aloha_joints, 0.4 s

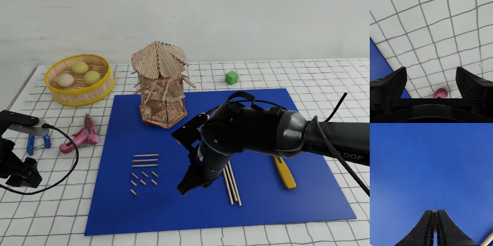R joints 49 112 -80 -2 52 11, 271 20 66, 13 13 -98, 67 -74 -1, 3. L joints 23 87 -58 -8 60 46, 269 396 107, 11 -5 -99, 31 95 -2, 70. Camera 27 60 535, 66 -2 -75, -3 -100 0
[0.406, 1.520, -1.012, -0.136, 1.053, 0.810, 0.70, 0.856, 1.948, -1.399, -0.037, 0.904, 0.184, 0.03]

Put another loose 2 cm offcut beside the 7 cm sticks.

[0.406, 1.520, -1.012, -0.136, 1.053, 0.810, 0.70, 0.957, 2.118, -1.663, -0.061, 0.966, 0.238, 0.00]
